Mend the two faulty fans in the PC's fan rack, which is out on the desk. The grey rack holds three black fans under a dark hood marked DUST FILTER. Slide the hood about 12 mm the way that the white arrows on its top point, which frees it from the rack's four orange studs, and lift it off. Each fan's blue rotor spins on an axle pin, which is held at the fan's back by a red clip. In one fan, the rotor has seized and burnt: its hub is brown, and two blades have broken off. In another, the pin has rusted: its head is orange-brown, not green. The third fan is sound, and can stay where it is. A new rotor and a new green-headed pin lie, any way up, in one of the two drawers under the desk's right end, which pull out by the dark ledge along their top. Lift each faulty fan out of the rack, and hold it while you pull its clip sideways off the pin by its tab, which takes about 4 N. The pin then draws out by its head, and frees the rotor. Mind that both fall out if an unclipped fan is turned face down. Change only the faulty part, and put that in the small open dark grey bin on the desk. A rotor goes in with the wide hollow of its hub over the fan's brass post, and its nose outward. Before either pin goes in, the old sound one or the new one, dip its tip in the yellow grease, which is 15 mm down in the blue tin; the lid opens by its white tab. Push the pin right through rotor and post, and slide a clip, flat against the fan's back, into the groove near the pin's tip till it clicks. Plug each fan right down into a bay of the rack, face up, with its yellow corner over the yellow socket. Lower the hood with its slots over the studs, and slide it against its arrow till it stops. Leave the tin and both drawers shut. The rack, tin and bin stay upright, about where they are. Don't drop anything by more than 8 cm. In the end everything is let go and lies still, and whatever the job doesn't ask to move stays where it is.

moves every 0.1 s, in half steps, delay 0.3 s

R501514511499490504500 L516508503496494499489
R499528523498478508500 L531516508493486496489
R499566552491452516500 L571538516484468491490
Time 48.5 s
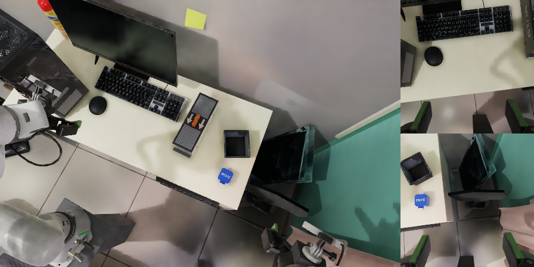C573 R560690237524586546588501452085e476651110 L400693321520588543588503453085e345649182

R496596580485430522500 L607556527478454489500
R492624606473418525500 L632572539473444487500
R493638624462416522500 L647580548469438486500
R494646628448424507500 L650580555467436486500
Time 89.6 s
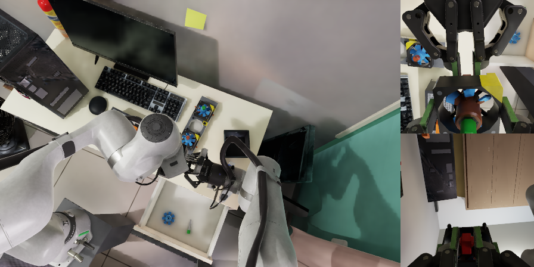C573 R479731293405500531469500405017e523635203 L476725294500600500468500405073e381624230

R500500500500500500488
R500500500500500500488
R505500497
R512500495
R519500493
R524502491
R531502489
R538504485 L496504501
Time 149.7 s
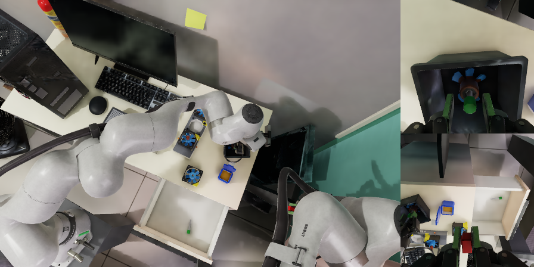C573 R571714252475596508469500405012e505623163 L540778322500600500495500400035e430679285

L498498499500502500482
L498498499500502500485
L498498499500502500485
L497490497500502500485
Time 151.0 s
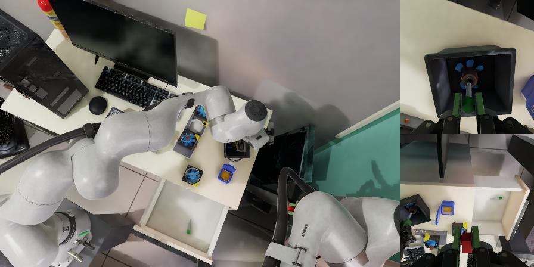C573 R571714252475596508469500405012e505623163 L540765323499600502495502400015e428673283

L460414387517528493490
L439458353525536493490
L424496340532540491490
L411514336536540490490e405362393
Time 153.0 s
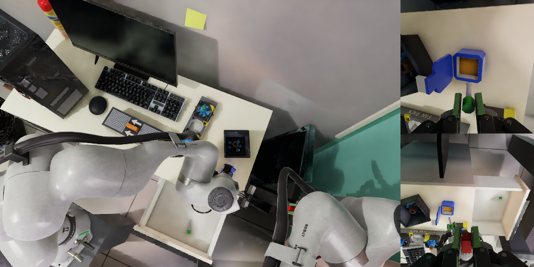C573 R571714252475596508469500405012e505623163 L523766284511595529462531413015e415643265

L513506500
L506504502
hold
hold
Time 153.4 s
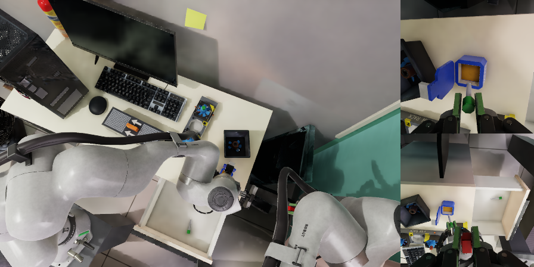C573 R571714252475596508469500405012e505623163 L525766283514595528463531413015e415644266

hold
hold
hold
hold
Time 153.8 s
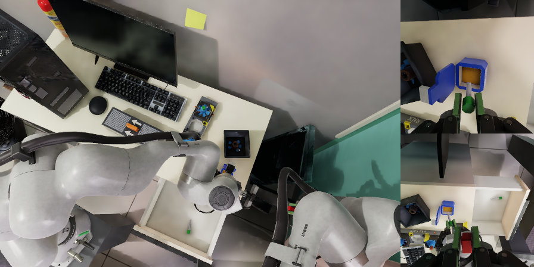C573 R571714252475596508469500405012e505623163 L526767284514595528463531413015e416644266

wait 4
L499508502
L501520504503500497490
L500534506
L497546501
L495554496
L495556496
L497546497
L499536497
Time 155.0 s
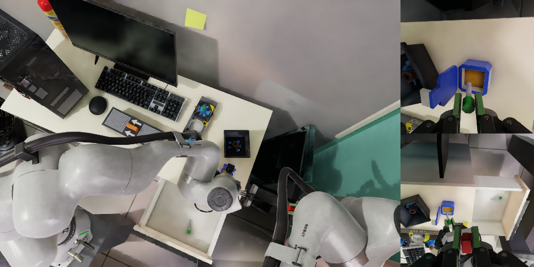C573 R571714252475596508469500405012e505623163 L527769285516594530463534413015e417646267

L501522498
L503512499
L504508499
L504506501
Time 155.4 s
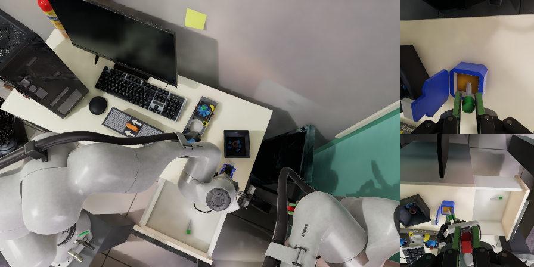C573 R571714252475596508469500405012e505623163 L526776285515594529463533413015e420648268

L504506501
L504506501
L504504501
L504504501
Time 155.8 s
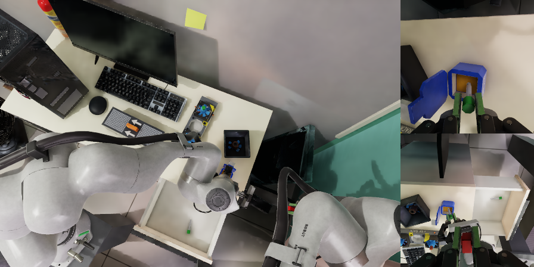C573 R571714252475596508469500405012e505623163 L526776285515594529463533413015e420648268

hold
hold
hold
hold
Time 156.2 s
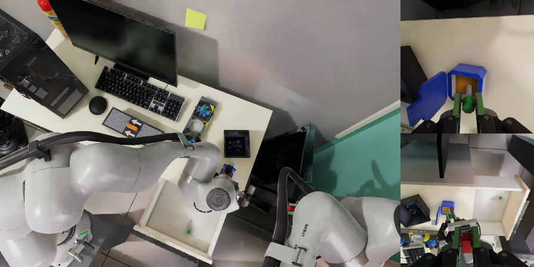C573 R571714252475596508469500405012e505623163 L526777285515594529463533413015e420649268

hold
L498480499
L498462499
L498422499
L492384498
L439380502489500509490
L386390509480502517490
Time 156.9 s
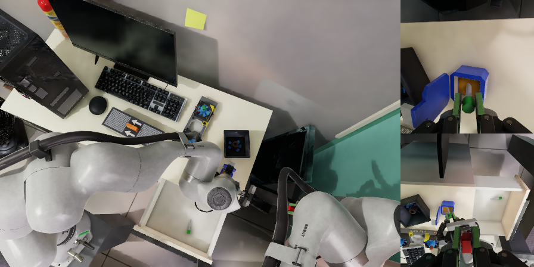C573 R571714252475596508469500405012e505623163 L528775285517594529464533413015e419648268

L338428515473502521490
L309462516470504524490
L310490510470504524490
L326502501472504523490
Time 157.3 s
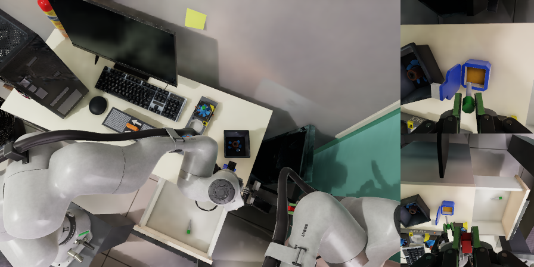C573 R571714252475596508469500405012e505623163 L523759286515597521464525410015e411641266

L364518493480504517490
L395528486485504514490
L428528482491504510490
L452524479494504506490
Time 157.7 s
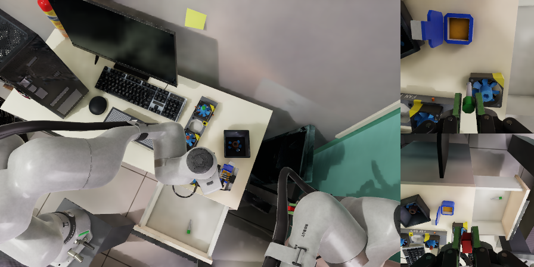C573 R571714252475596508469500405012e505623163 L504758290507600507463509408015e400634264

L469512480495504503490
L478506485496504501490
L481502486
L481502488
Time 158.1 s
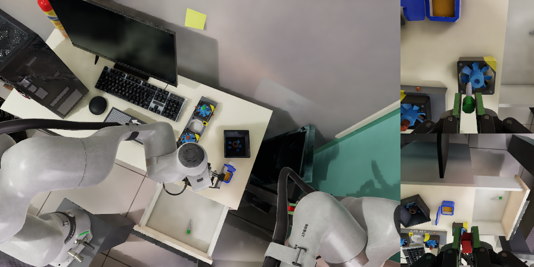C573 R571714252475596508469500405012e505623163 L495763290502600503463504407015e398633264

L481502488
L481502488
L481500488
L485496493
L489494496
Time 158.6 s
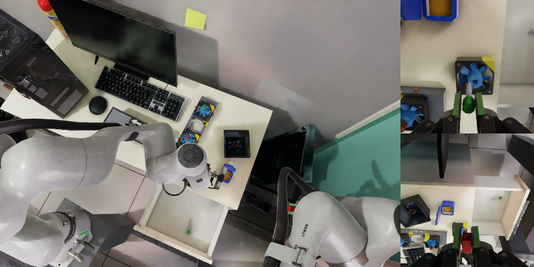C573 R571714252475596508469500405012e505623163 L495763289502600502462503408015e397633264

L494492500
L496492501
L500494500
L500498500
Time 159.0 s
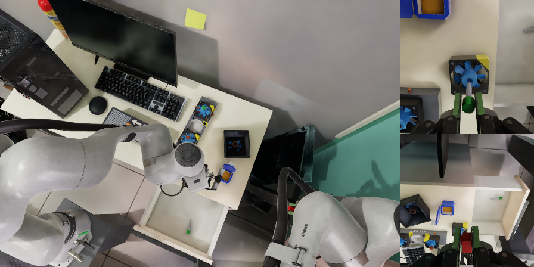C573 R571714252475596508469500405012e505623163 L493764288502600501461502408015e397633264

hold
hold
hold
hold
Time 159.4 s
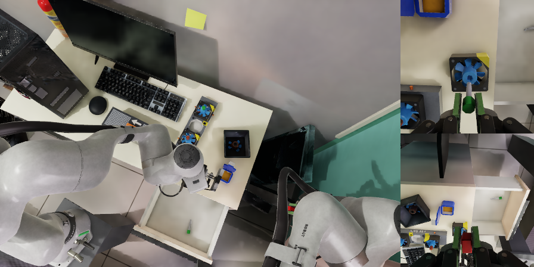C573 R571714252475596508469500405012e505623163 L493763288503600502461503408015e396632262

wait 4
L503508499
L504514499503500499490
L504514499
L504514499
L504512501
L506510502
L507508504
L507508504
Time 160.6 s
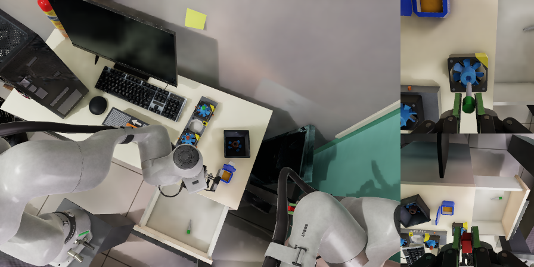C573 R571714252475596508469500405012e505623163 L492763288503600502461503408015e396632262

L505508504
L506508502
L504506499
L504502499
hold
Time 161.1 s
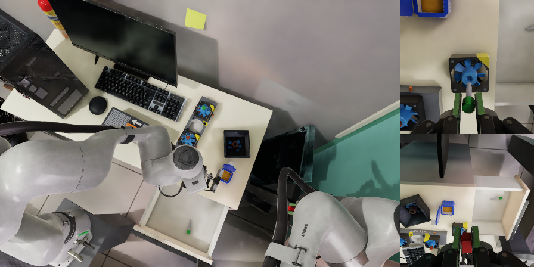C573 R571714252475596508469500405012e505623163 L493764288503600503460504408015e396632262

L503498503
L503496503
L503496503
L503496503
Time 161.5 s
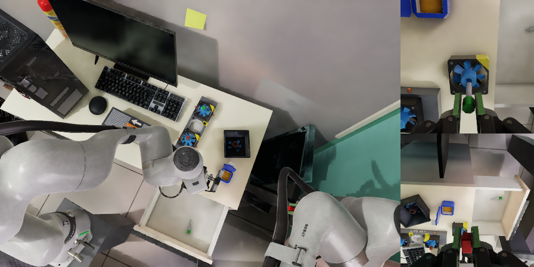C573 R571714252475596508469500405012e505623163 L493765288503600503461504408015e397632263

L501496503
L502498501
hold
hold
hold
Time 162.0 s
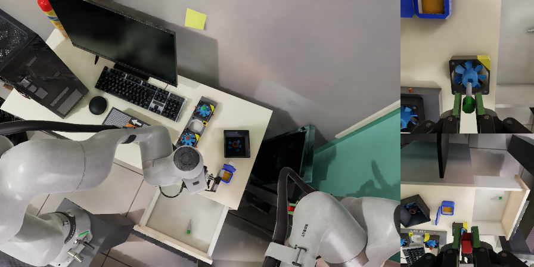C573 R571714252475596508469500405012e505623163 L493764288503600503461504408015e397633263

L498506499
L498512499501500498490
L498520499
L499526497
L499526496
L499526496
L499518496
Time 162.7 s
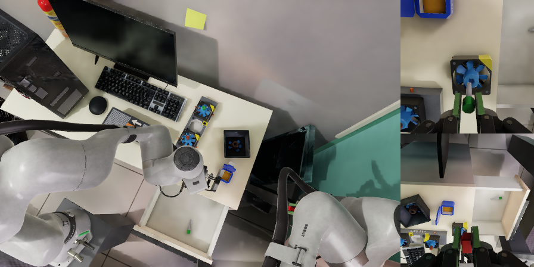C573 R571714252475596508469500405012e505623163 L493766289503600504461505408015e397633264

L499512496
L499506497
hold
hold
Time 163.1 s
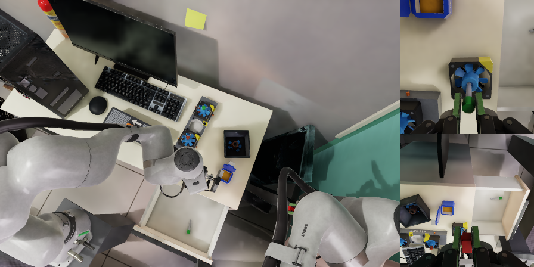C573 R571714252475596508469500405012e505623163 L493768288503600503461504408015e398634265

hold
hold
L497502497
L495502496
L495508496
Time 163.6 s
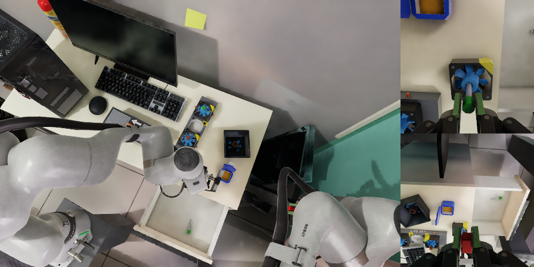C573 R571714252475596508469500405012e505623163 L494768288504600503461505408015e399634266

L496514499
L498522499
L500528500
L501534498
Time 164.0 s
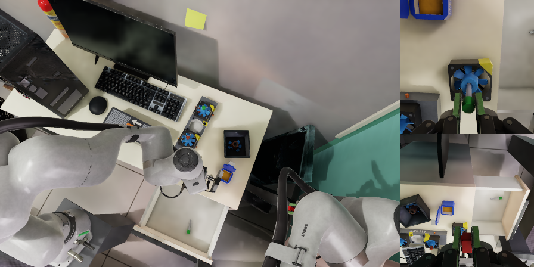C573 R571714252475596508469500405012e505623163 L493769288504600504461505408015e399634266

L503536499
L503530499
L502524501
L504514501
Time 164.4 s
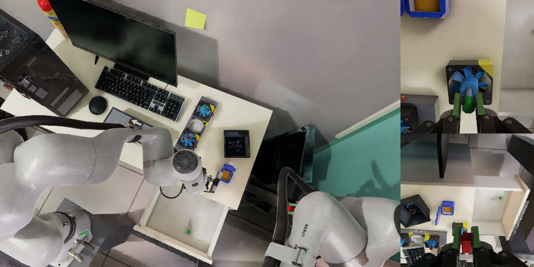C573 R571714252475596508469500405012e505623163 L493774288504600504461506408015e400636268

L504506501
L506500502
L506498502
L505498504
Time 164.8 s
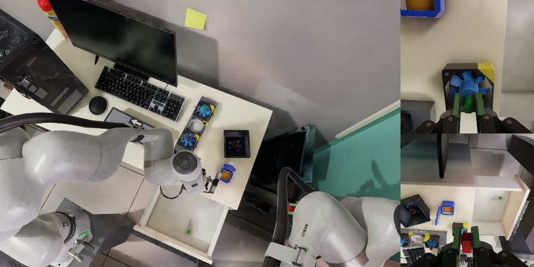C573 R571714252475596508469500405012e505623163 L492777288504600504461505408015e402637270

L505498504
L505498504
L505498504
L505498504
L503498503
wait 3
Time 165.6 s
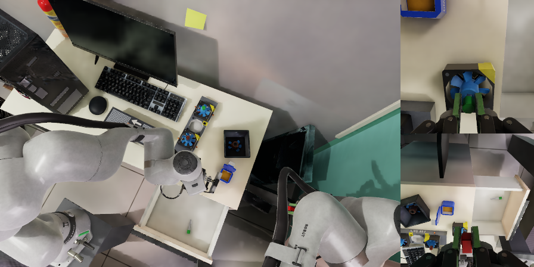C573 R571714252475596508469500405012e505623163 L493777288505600504461505408015e402637270

hold
hold
L498500499499500502540
L498500499499500502540
L498500499499500502540
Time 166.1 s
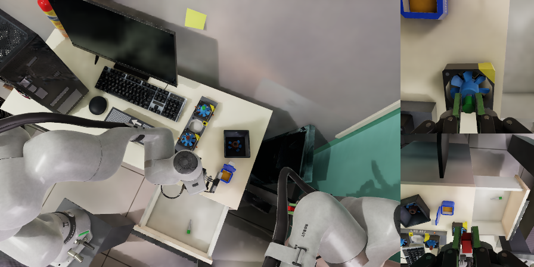C573 R571714252475596508469500405012e505623163 L493777288505600504461505408015e402638270

L498500499499500502540
L499500497500500500540
L501500498500500500533
L501500498500500500521
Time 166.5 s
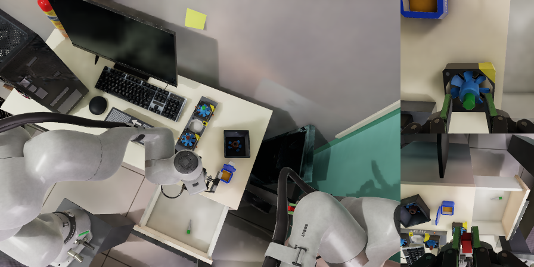C573 R571714252475596508469500405012e505623163 L493777288504600504461505408052e402638270

L501500498500500500507
hold
hold
hold
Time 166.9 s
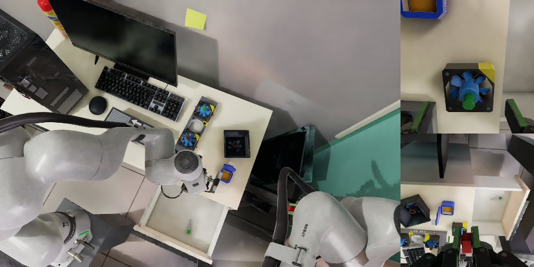C573 R571714252475596508469500405012e505623163 L493777288504600504461505408085e402638270

L499516502497500503500
L499532502494500506500
L501550503493502508500
L505562504494502506500
L507556504495502503500
L506544502
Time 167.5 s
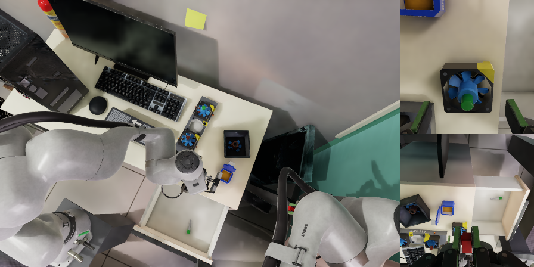C573 R571714252475596508469500405012e505623163 L492779288502600502461503408085e403639271

L508524502
L507508504
L507500504
L507496504
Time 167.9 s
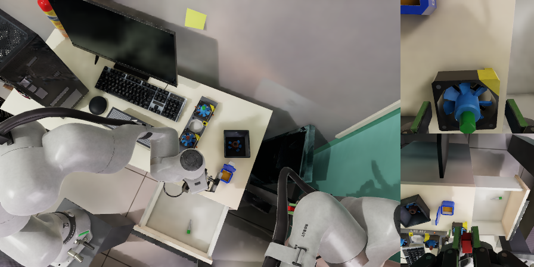C573 R571714252475596508469500405012e505623163 L492787288499600499460499408085e407644276

L505496504
L505498504
L503498503
hold
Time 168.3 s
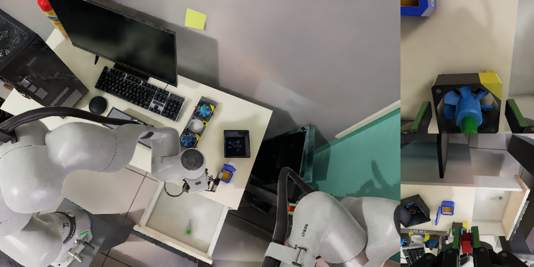C573 R571714252475596508469500405012e505623163 L493787288499600499460499408085e407645277

hold
hold
hold
L496498499
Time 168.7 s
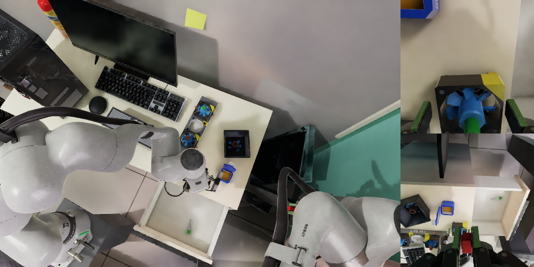C573 R571714252475596508469500405012e505623163 L493787288500600500460500408085e407645277

L496498499
L496498499
L496498499502500501460
L496498499502500501460
L496498499499500502460
L496498499499500502460
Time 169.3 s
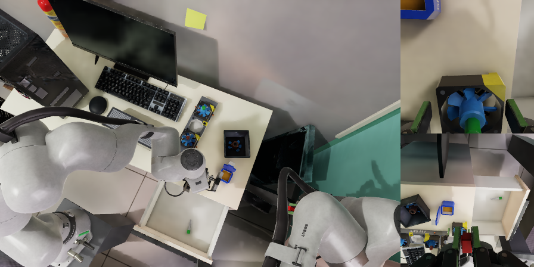C573 R571714252475596508469500405012e505623163 L494787289500600500460500408084e407645277

L496498499499500502460
L496498499499500502460
R484508510503500511490 L492490498
R469516518507500523490 L490482497
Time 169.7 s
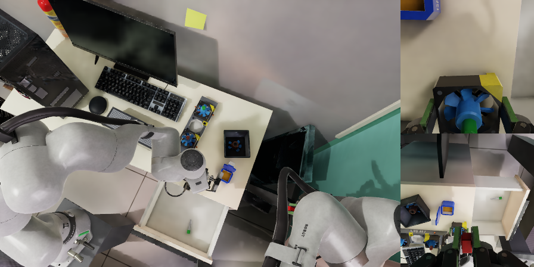C573 R571714252475596508469500405012e505623163 L494787288500600500460500408072e407644277

R436534537516500549490 L490466497
R414552553524500570490 L490448497
R406566561529498582490 L491420495
R404574567530498587490 L491396495
R403576570529498589490 L481364500
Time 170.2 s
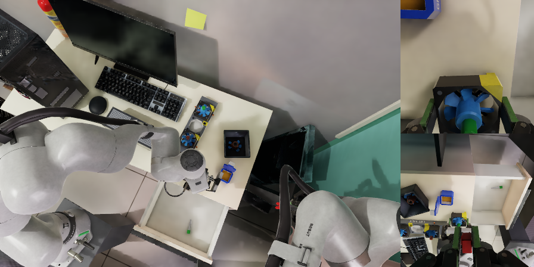C573 R562715255459590513468499405012e508624166 L494786289500600501461501408072e406643275

R400574572529500589490 L471342506499500502490
R400570572530500587490 L452330512500498500490
R402568572530502587490 L434328517502496501490
R398564571530502585490 L425338521
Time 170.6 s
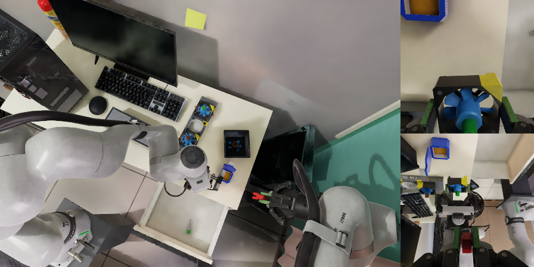C573 R546724263424560524469499405012e519626177 L494770288500600499463499407072e400636267

R395560574530502580490 L420348521505496504490
R391552573524502566490 L430366516
R392542571519502552490 L442380511502498501490
R390524564515502534490 L456404507
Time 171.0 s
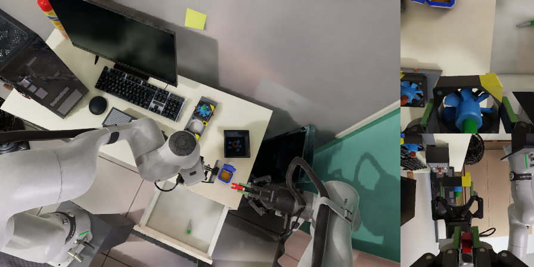C573 R528731272406518529470499405012e532634193 L486745292500600499467499406072e390627248

R390508558510504522490 L466420508497500497490
R392496552505504510490 L478444504
R394494545503506503490 L488460498494504498490
R408500534501506498490 L498476493494506498490
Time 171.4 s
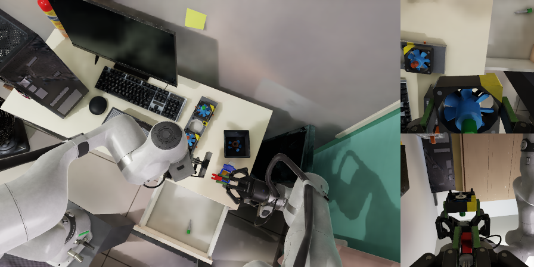C573 R511736281405493529471499404012e538643205 L478729294499600503470502405072e384625232

R419502525499508496490 L503484490492506498490
R443502516499508496490 L507488490492506498490
R460502508499510496490 L507488490492506498490
R478504504499510496490 L507488490493506496490
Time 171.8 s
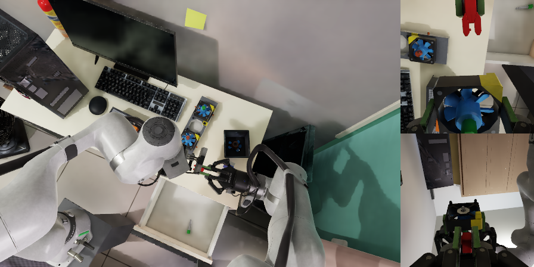C573 R498734287404489527473499404012e535643208 L476726295499600503471503404072e383625227

R489506503499510496490 L507488490493506496490
R493508502499510496490 L506488494494506498490
R493508502499510496490 L505488497
R493508502499510496490 L504490499
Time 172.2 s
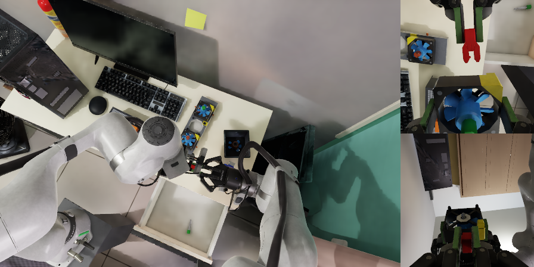C573 R492734288404490527473500404012e533642209 L476726295499600502470501404072e383625227

R493508502499510496490 L504494499
R492506498501508496490
R495502496
hold
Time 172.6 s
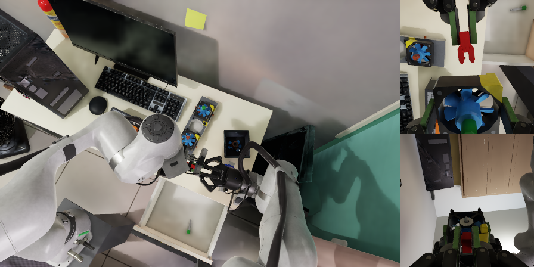C573 R492734289405490529471499404012e532642208 L476724294500600500469500405072e383625227

hold
R504500501
R503502503
hold
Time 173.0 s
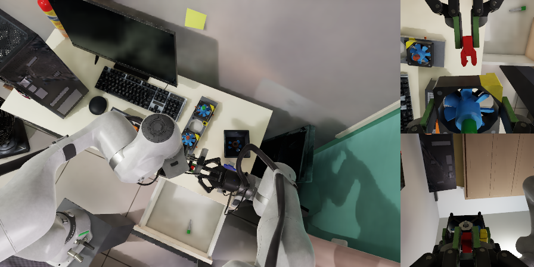C573 R491734288405491531469500405012e531641207 L476724294500600500468500405072e383625227

hold
hold
hold
hold
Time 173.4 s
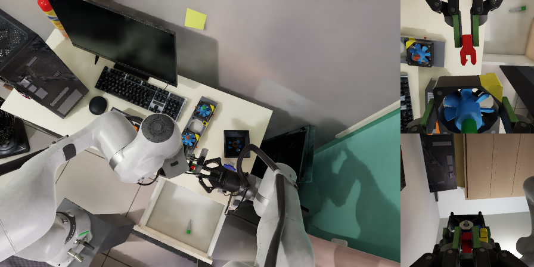C573 R491734288405492531469500405012e531640207 L476724294500600500469500405072e383625227

hold
R489500507
R476498511499502502490
R462496515499504502490
R454496515497506501490
R457494510
R466488502
R478482497
R487478496
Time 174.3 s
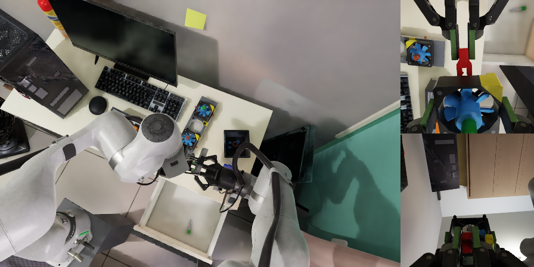C573 R487734291406490533467500406012e529640208 L476724294500600500469500405072e383625227

R491482495
R493486496
R494490494
R494492494
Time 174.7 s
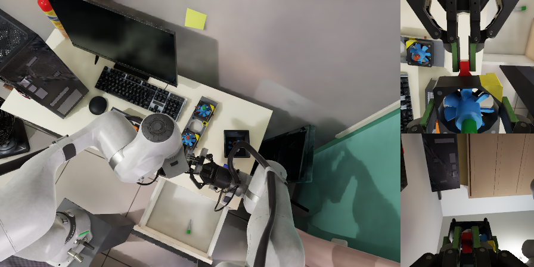C573 R484733292406490534466500406012e528640208 L476724294500600500469500405072e383625227

R493494496
R493494496
R495492496
R497492495
R503494499
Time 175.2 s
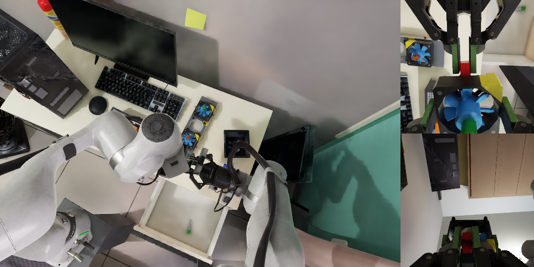C573 R483732292406491534466500406012e527639207 L476725294499600500469500405072e383625227

R504496499
R506498502
R504498501
hold
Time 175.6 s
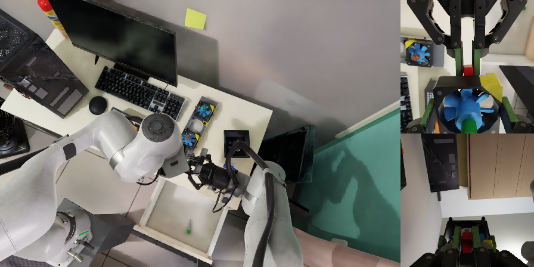C573 R482732291406492534466500406012e526638206 L476725294499600500469500405072e383625227

hold
hold
hold
R497500503
